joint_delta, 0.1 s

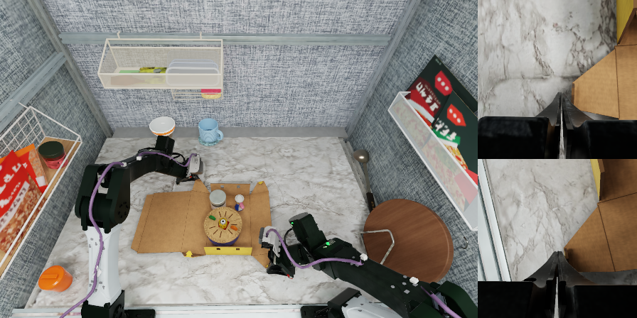R joints 28 64 20 -16 -42 -30, 133 -124 34, 2 76 -65, 94 -23 -25, 0. L joints -9 131 94 -30 48 80, 484 132 30, 15 -77 -62, -96 2 -27, 0. Camera -76 -17 806, 65 -2 -76, -2 -100 1

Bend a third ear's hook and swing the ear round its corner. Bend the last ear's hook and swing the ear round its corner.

R474530536488471544500 L488457464506497556500
